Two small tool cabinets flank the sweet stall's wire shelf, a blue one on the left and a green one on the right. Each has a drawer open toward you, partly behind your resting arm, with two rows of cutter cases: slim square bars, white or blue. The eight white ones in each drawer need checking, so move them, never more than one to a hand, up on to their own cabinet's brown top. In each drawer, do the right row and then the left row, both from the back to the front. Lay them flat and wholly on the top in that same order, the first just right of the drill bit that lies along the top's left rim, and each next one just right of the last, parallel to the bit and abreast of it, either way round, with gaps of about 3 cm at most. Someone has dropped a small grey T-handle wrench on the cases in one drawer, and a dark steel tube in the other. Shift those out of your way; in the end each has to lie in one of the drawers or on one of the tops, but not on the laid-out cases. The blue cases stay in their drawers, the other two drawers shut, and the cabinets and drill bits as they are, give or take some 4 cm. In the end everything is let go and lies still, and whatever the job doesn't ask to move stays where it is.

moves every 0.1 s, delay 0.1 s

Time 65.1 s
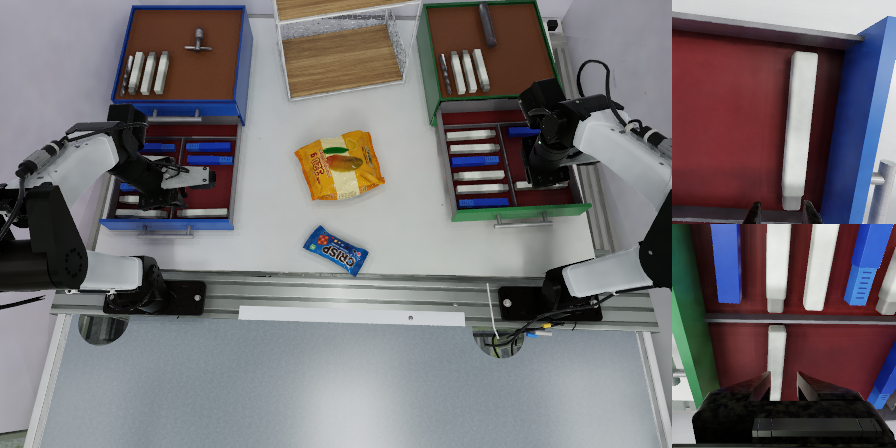C569 R605701354524596512489491599022 L417710342528596500510497401022

R507512496498506495500 L506515491494506497500
R506509497498504495500 L506513491494505497500
R506508497497503495500 L504511491494503497500
R506507497497502495500 L504509491494502497500
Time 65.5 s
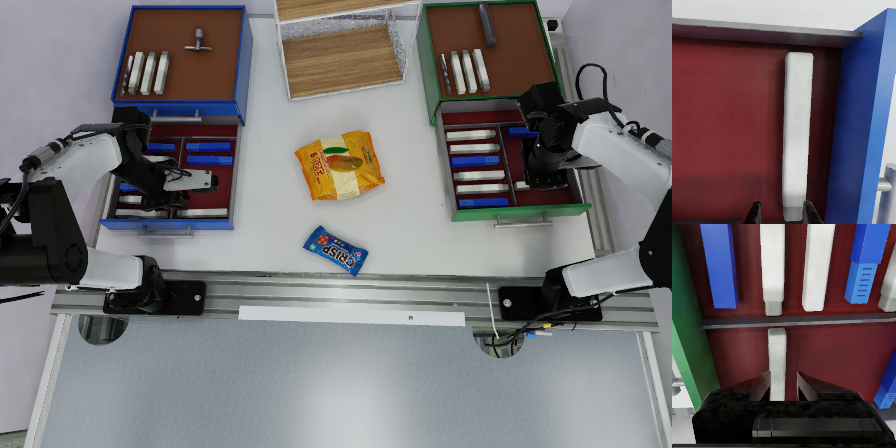C569 R605703354525596512494489599022 L417712342528596498505497400022

R506507496496501495500 L504508491494501497500
R506507496496500495500 L504508490493501497500
R507507496496500495500 L504507491493500497500
R506506496496500495500 L504506491494500497500
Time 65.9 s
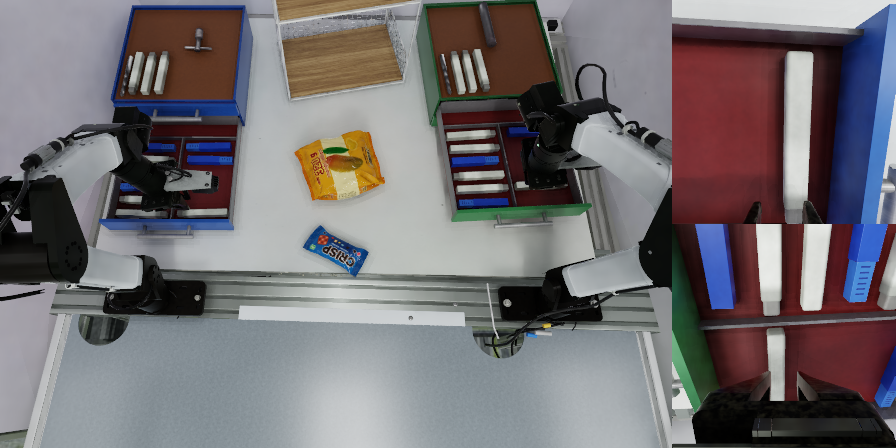C569 R605703354525596512495489599022 L417713341528596497504496400022

R504505497497500496500 L503503493496500497500
R502502498 L503500495498500498500
L502499497
L501499498
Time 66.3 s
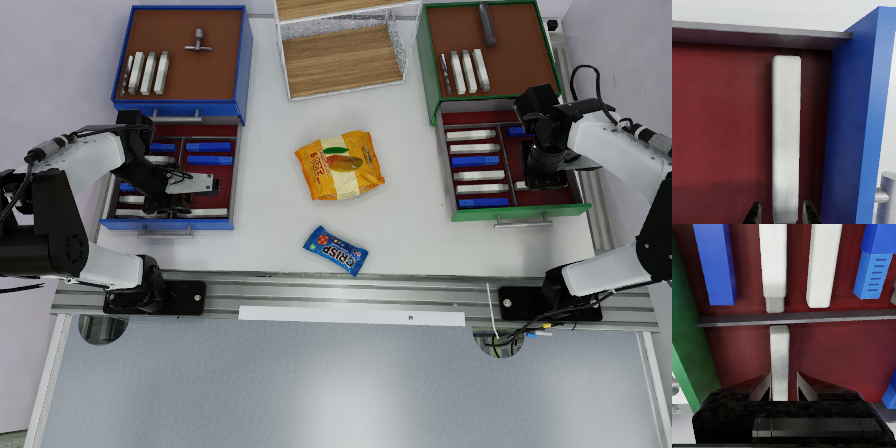C569 R607704353529595509495492600022 L418714340530595494503493400022

L500500498
hold
hold
hold
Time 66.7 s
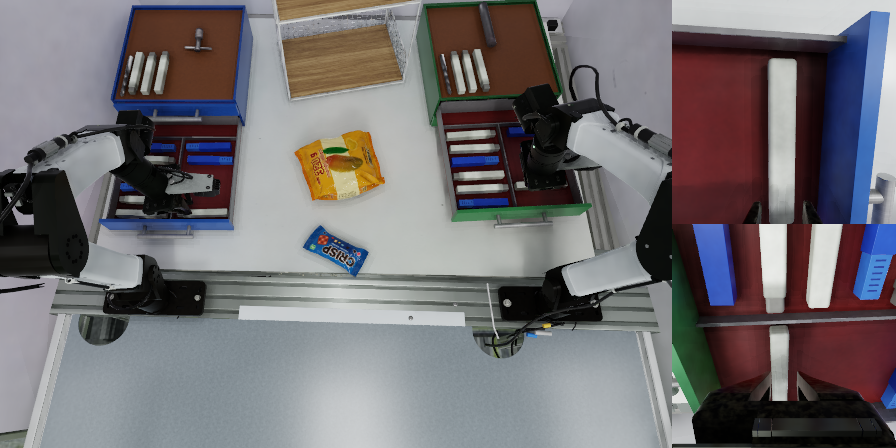C569 R606704353529595510495492600022 L418714339531595493503492400022

hold
R500503500499500501510 L499503500499500500509
R500505501498500500510 L499506501498500500509
R500509500497500500507 L500509501497500500507
R500511500496500500500 L500509502497500500500
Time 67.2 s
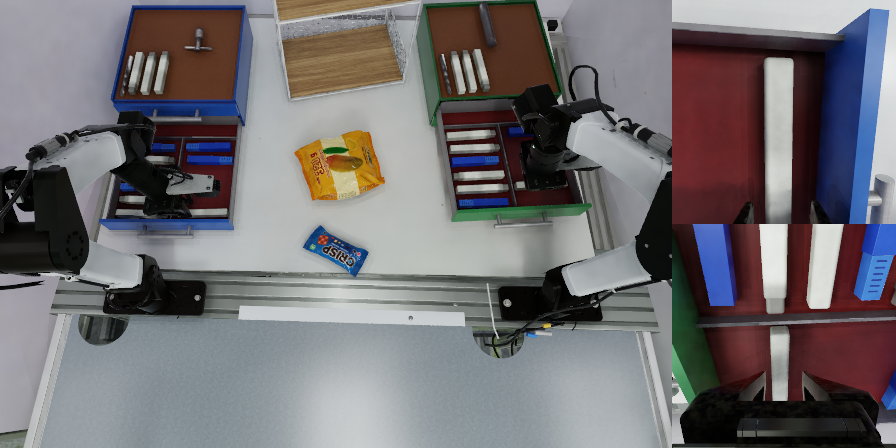C569 R606705353530595509495493600031 L418715339531595491503489401030

R499509501 L500507504
R499509501498500500500 L499507504499500500500
R499509501497500500500 L499508503
R499510501 L499508503498500500500
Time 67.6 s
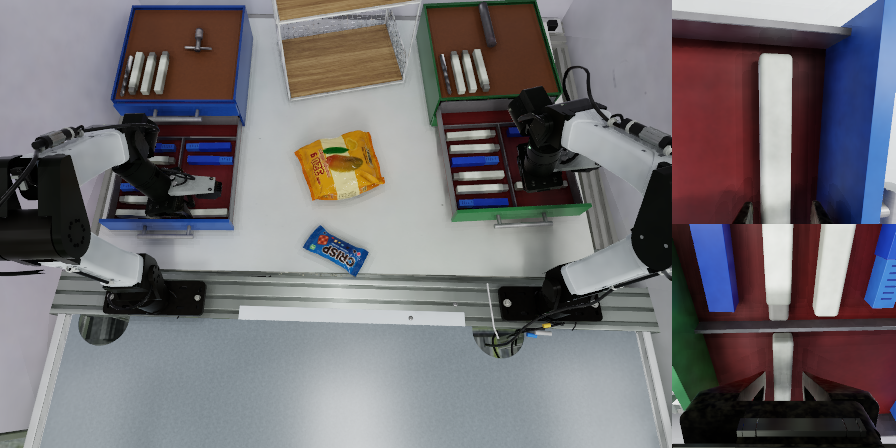C569 R607708353530595505495496600032 L418717339531594487503486401031

R499507501 L500506502
R499503502 L500503502
R499501502
R499501502
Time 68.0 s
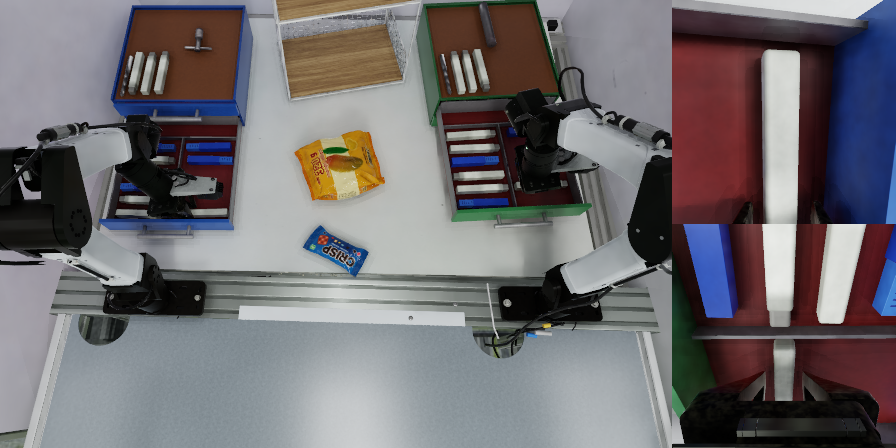C569 R607709353531595503494499600032 L418719339531594486503484401031

R499501502
R499501502
hold
hold
hold
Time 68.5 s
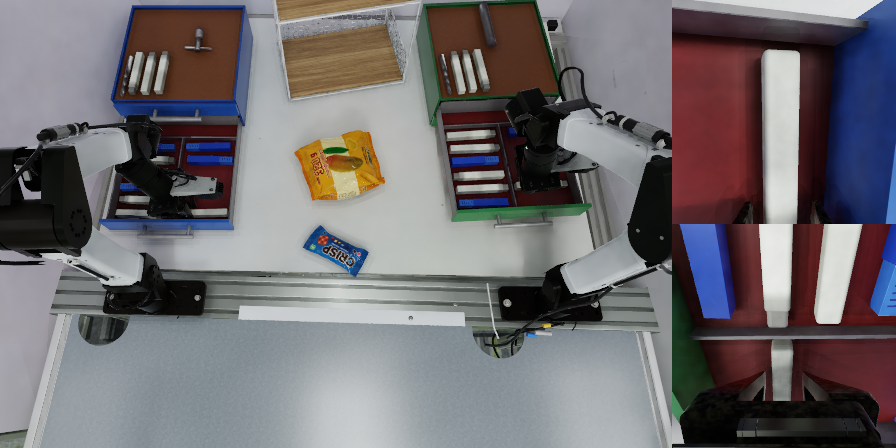C569 R606709353531595504495498600032 L418719339531594486503484401031

hold
R500501499499500501476 L499499501501500500476
R500501499499500501475 L499499501501500500476
R500501499499500501484 L500499501501500500484
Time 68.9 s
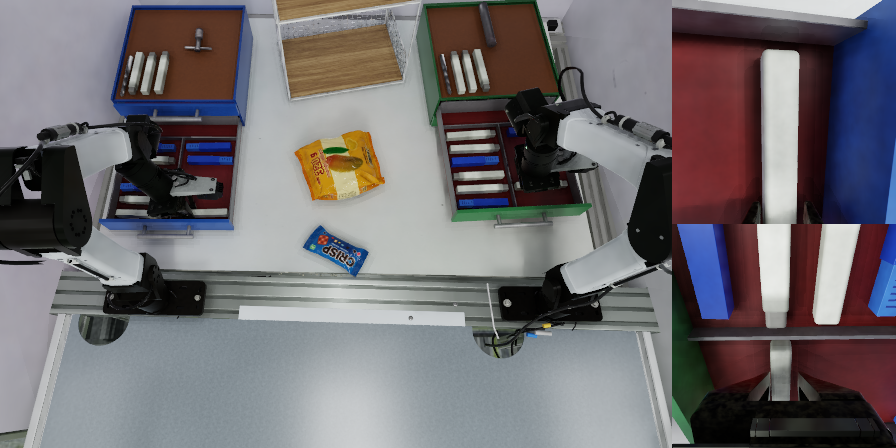C569 R606709353531595504495498600024 L418719339531594485503484401023

R500501499499500500493 L500499502501500500492
R499501499499500500493 L500499501501500500492
R499501499499500500493 L500499502501500500492
R500493498 L500492501
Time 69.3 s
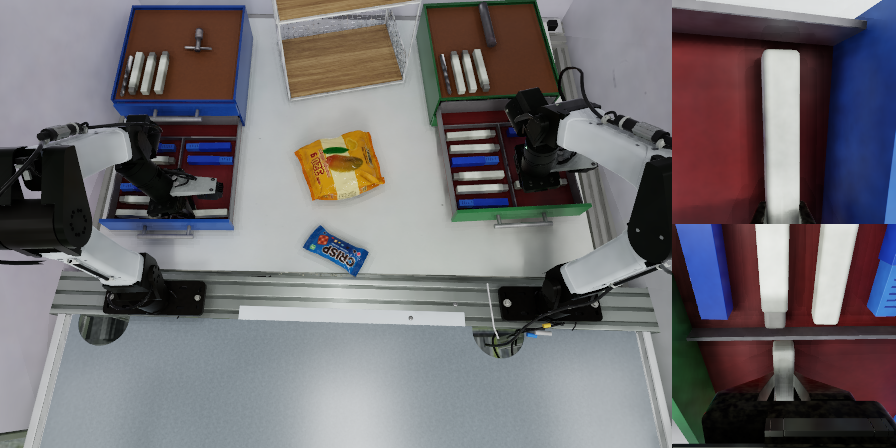C569 R606709353531595504495498600015 L418719339531594485503483401016

R500485498 L500484501
R500468499499498500490 L499466503501498500490
R499451502500497500490 L499451505502497500490
R497436513502489501490 L498441511502490500490
R497429517503482500490 L496438512500483500490
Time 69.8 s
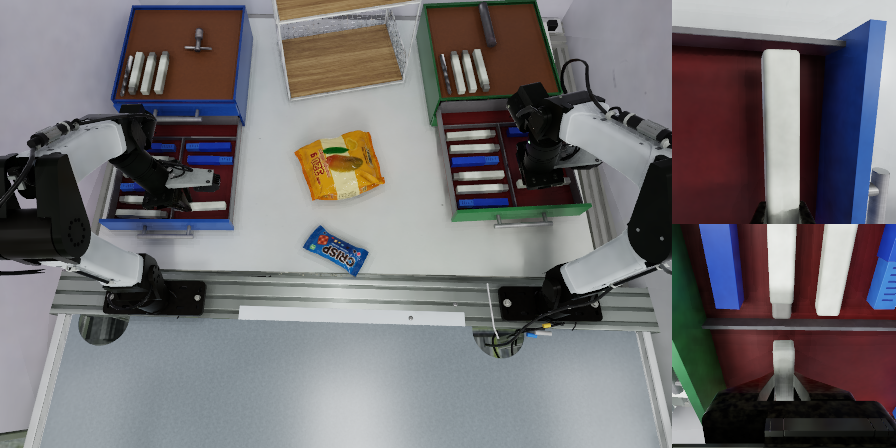C569 R606704353530595501494501600015 L418710341531594488504486401016

R497440518501478500490 L495446514497479500490
R497454517500478499490 L496453516496478499490
R497465518499478498490 L497458518496479498490
R498477513499484498490 L499472511496484498490
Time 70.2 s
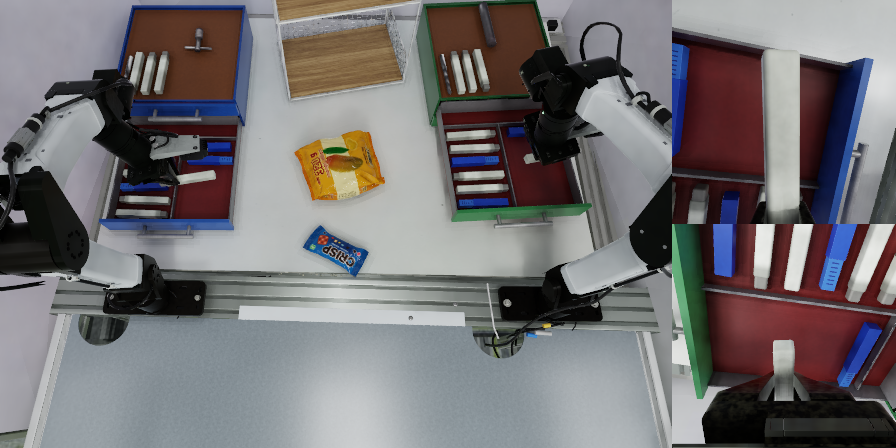C569 R604689360528596509477498597015 L417694348531595496519490402016

R497484520500482499490 L498478517495482498490
R496489526501480499490 L497482523495480498490
R495489528502481499490 L496483526497481498490
R492489536503478500490 L495488535499478498490
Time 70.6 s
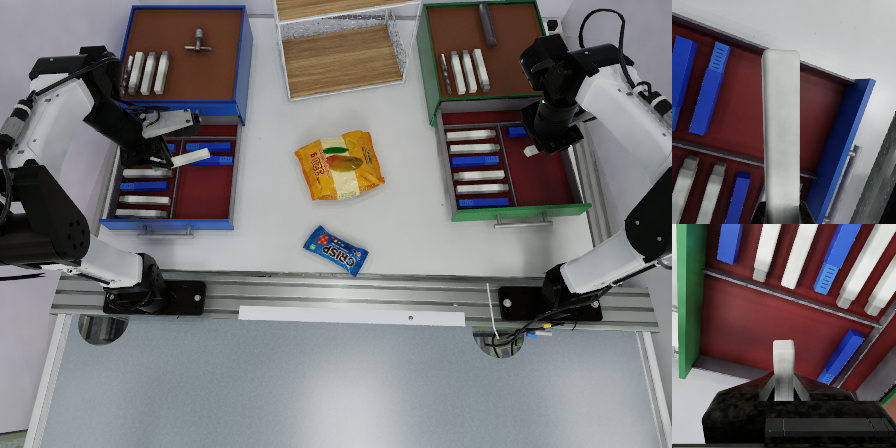C569 R603686364528596509462502592015 L416686354532595498533487407016

R491489542504476500490 L494494538500476498490
R493488536505481501490 L496498531500481498490
R493488540506479501490 L494499537501479498490
R494487542506478501490 L493499543503477499490
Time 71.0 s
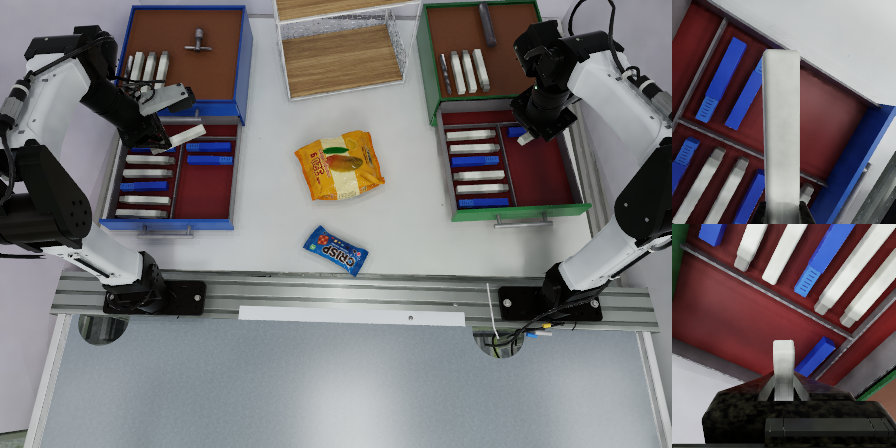C569 R600687372525596512445504583015 L414684362532595502549485414016

R493486550507474501490 L492497553504473499490
R491486554507472501490 L491498558504471499490
R491487554507470501490 L491498560504471500490
R491485554507470501490 L490498560505470500490
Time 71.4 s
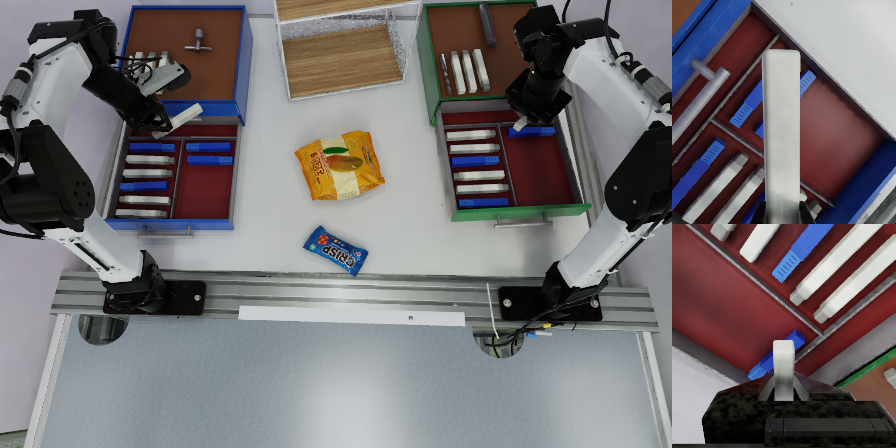C569 R598687383521596517428504569015 L413684373531595507566484427016

R492485554507469501490 L490498560505470501490
R492484554507470501490 L489498559505470502490
R491485553507469501490 L489497559505470502490
R491484553507469501490 L489497560505470503490
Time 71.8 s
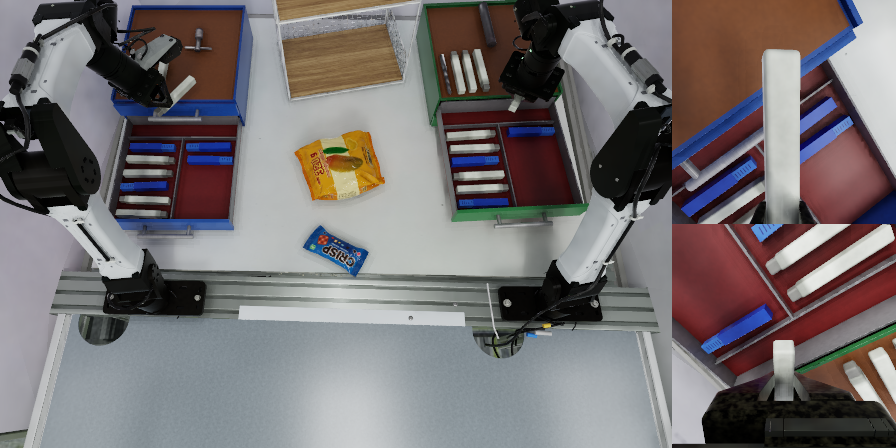C569 R596688396514597521412502548015 L411684388528595516583484447016

R491486549506469501490 L490499557504471503490
R491487546506469500490 L490501555504471503490
R492496536505469500490 L490510547504471503490
R494502528505471500490 L491515538505472503490
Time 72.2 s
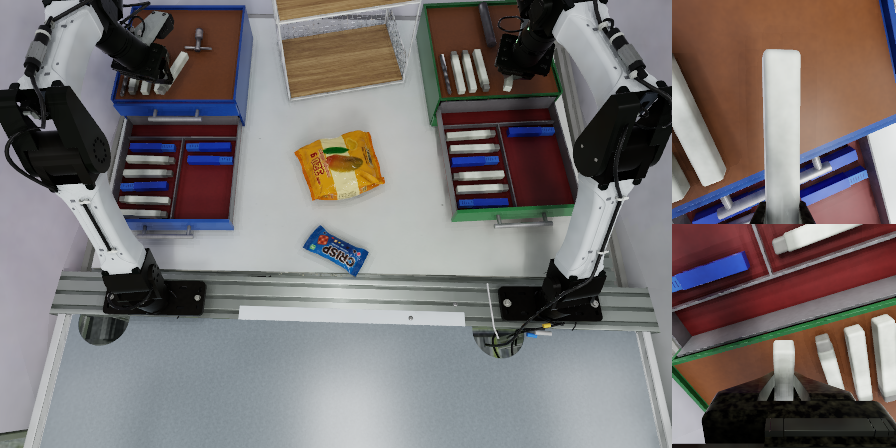C569 R593688410507596526403501523015 L409685402522595522594485469016

R496501519505477501490 L492513528505477503490
R496500518507482501490 L494513523506482502490
R496499517508486501490 L494516518505486502490
R495502515508489501490 L494519515504488502490
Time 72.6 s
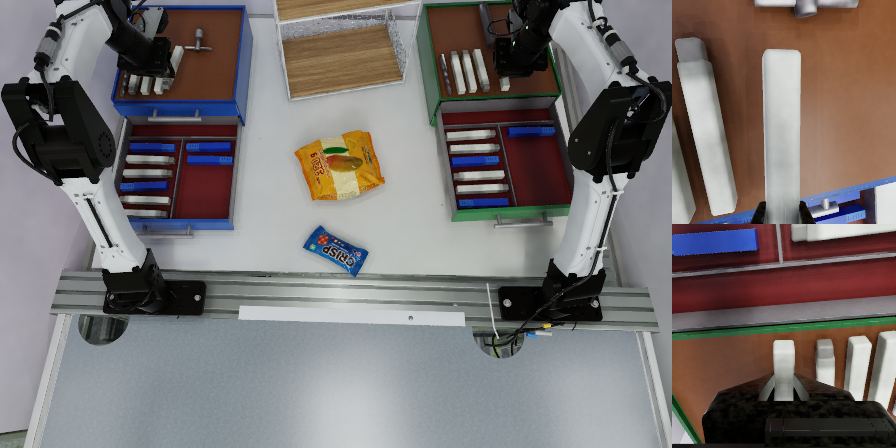C569 R592693412502597524400501502015 L409689407516595525598486488016

R496502513507491501490 L495516514505490503490
R497500513507492502490 L495513515506492503490
R497495514508494502490 L496510514506494503490
R496497511507496502490 L496508514506495503490
